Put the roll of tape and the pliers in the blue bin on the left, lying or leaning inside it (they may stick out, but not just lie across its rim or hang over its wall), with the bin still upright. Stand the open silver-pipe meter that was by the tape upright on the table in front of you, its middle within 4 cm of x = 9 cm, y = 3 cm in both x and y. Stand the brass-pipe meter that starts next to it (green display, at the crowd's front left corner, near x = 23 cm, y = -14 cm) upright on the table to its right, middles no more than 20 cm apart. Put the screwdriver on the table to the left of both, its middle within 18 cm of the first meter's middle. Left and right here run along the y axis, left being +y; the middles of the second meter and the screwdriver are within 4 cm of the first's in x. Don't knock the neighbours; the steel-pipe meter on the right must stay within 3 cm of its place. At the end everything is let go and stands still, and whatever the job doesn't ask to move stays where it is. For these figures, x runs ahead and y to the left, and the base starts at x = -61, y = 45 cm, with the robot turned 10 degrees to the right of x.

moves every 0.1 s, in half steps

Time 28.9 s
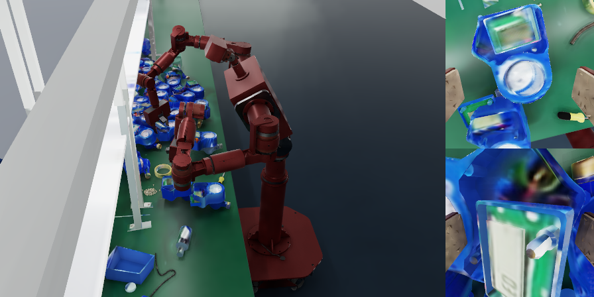C534 R415797739511599511431516429074e442694785 L449772621487599503518499598074e463717550 E500565

R500500500
hold
R500500500
hold
R500498502
R500496502
R502498502500500500460
R500500502500500500460
R500502500500500500460
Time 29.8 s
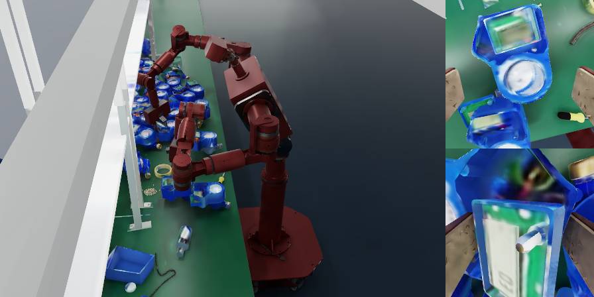C534 R415797739511599511431515429055e442693785 L449772621487599503518499598074e463717550 E500565

R502502502500500500460
R502500502500500500460
R500496502
R500492500
R508484503
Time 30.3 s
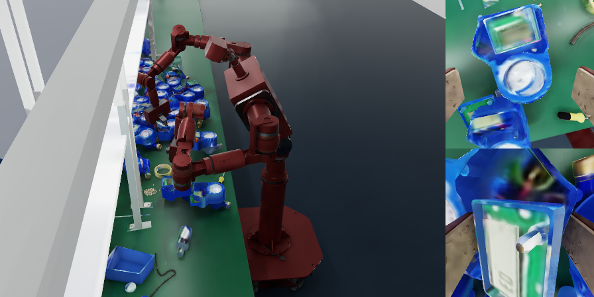C534 R416796740511599511432516429055e442693786 L449772621487599503518499598074e463717550 E500565

R516476505
R510484503
R502496500
hold
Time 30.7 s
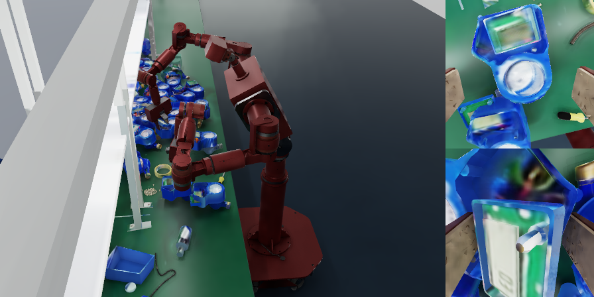C534 R417793740511599511432516429055e443690787 L449772621487599503518499598074e463717550 E500565

hold
R524498506500514500490
R549498514500528498490
R563498520500534498490
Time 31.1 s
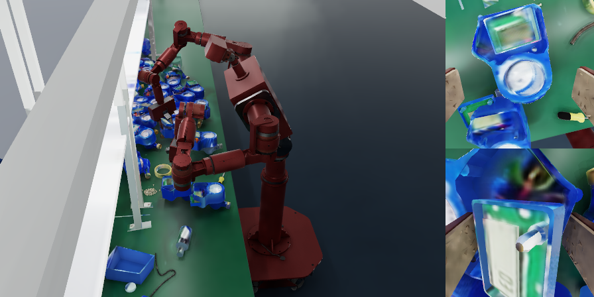C534 R424793742513599510422516440055e444688791 L449772621487599503518499598074e463717550 E500565

R566498522500536500490
R566496522500536500490
R564494522500536500490
R565492520500538500490
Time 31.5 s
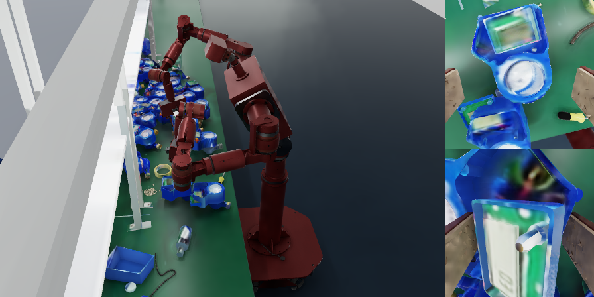C534 R439792747515599507408516465055e448683799 L449772621487599503518499598074e463717550 E500565

R565490520498538500490
R559492517498536500490
R553496515500534500490
R533510509500518500490
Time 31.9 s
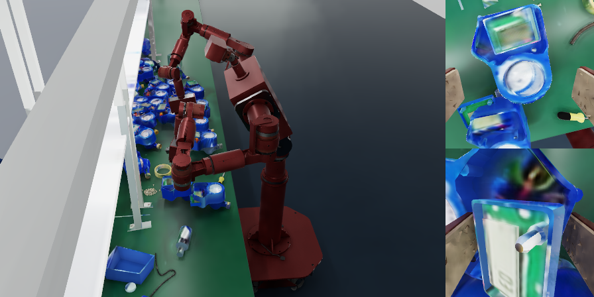C534 R451792751516599502402517490055e452679806 L448772621487599503518499598074e463717550 E500565

R516522505
R506520501
R502514498
R502506500500500500519
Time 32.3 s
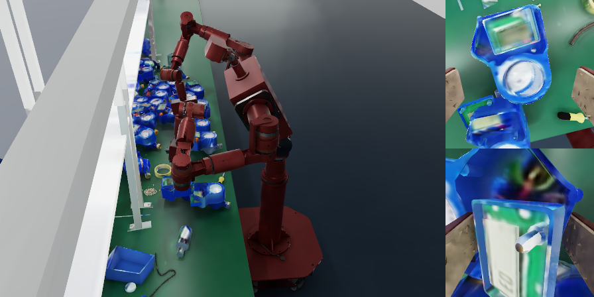C534 R452795752516599502402516490059e452681806 L448772622487599503518499598074e463717551 E500565

R502500500500500500519
R500500498500500500510
hold
hold
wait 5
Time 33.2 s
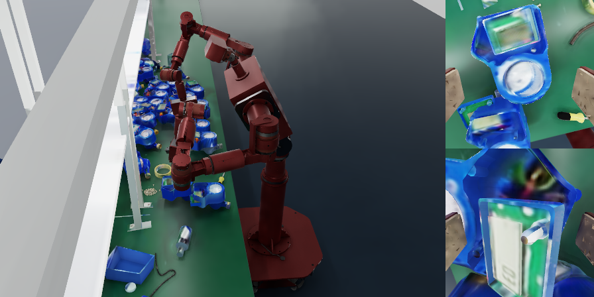C534 R452795752516599502402517490074e452680806 L448772622487599503518499598074e462717552 E500565

R500466500 L487510531500484504460
R500432500 L473520560497468508460
R482406520 L462528587497458510486
R466392541 L456532607497450510500
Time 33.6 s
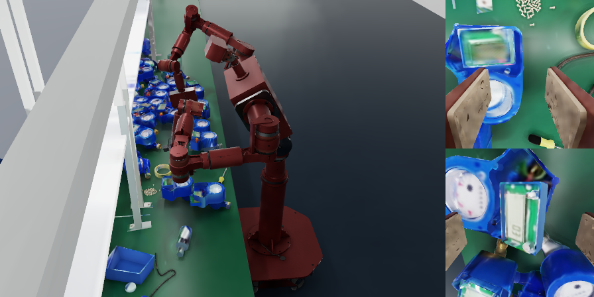C534 R450780754517599503402517489074e457673810 L442777635482598497488501599035e459718567 E500565

R461418549 L458536609497448512500
R459448551 L458540605497444512500
R477476528 L461552595497448510500
R495494506 L468566588495454510500
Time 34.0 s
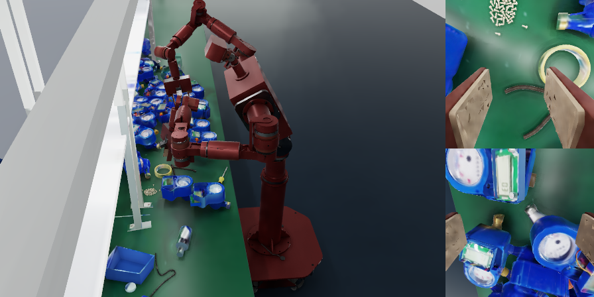C534 R444770762516599502402516490074e465670817 L432787657477596485449501586035e458720596 E500565

L478564564497462508500
L486558543499470506500
L494532520498484504500
L501506506
